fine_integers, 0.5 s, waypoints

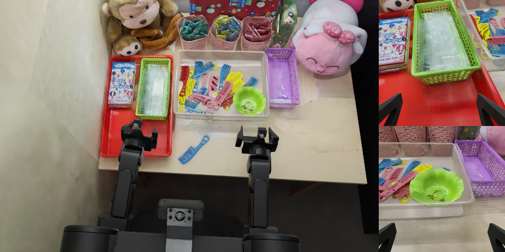R 446 -245 112, 94 -3 -34, -3 -100 0, 99. L 443 172 110, 86 -9 -49, -14 -99 -5, 83. Camera 23 -27 1218, 36 2 -93, 4 -100 -1
44648,-24530,11173,25608,-412,17897,9907,44308,17154,10950,26837,-2248,15680,8331

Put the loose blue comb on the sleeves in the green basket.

44548,-24629,10975,25608,-412,17897,9907,43601,7889,11549,27125,-5346,12962,6515
